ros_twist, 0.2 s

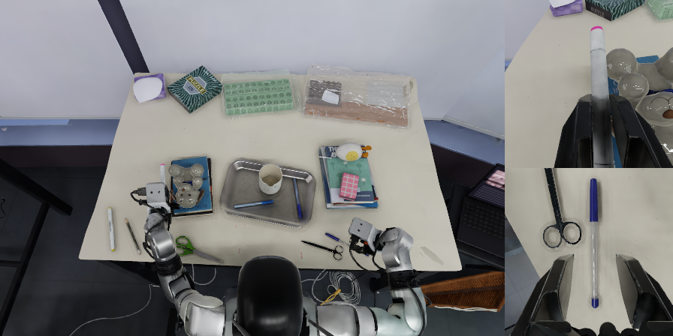R 229 -263 54, 20 41 -89, 88 -48 -2, 35. L 368 323 136, 90 12 -42, 10 -99 -8, 14. Camera -29 23 1052, 45 3 -89, 2 -100 -2

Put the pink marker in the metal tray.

right_twist: {linear: {x: -0.020, y: -0.005, z: -0.041}, angular: {x: 0.01, y: 0.02, z: 0.05}}
right_gripper: {position: 0.035}
left_twist: {linear: {x: 0.024, y: -0.085, z: 0.040}, angular: {x: 0.04, y: -0.15, z: -0.24}}
left_gripper: {position: 0.010}
